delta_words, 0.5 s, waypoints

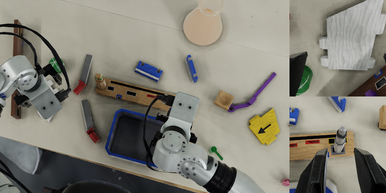R 86 837 185, 24 71 66, 94 -1 -33, 27. L -250 883 241, 0 100 0, -80 0 -60, 81. Camera 918, 0 97 25, 100 0 0

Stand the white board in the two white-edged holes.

R right 0 tipaway 0 L down 20 near 3 tipnear 1 open 1
